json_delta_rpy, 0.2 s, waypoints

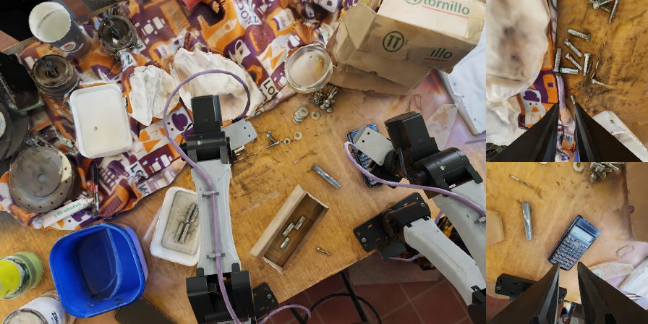R 173 -253 125, 13 -2 -99, 44 -89 8, 25. L 397 64 99, 11 -3 -99, -99 0 -11, 21. Camera 302 45 948, 3 -2 -100, -51 -86 0

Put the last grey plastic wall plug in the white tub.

{"right": {"position": {"x": -0.1, "y": 0.2, "z": 0.2}, "rotation": {"roll": -0.2, "pitch": 0.3, "yaw": 0.7}, "grip": 0.28}, "left": {"position": {"x": 24.4, "y": -37.5, "z": -40.0}, "rotation": {"roll": 2.1, "pitch": 0.5, "yaw": -11.4}, "grip": 0.25}}
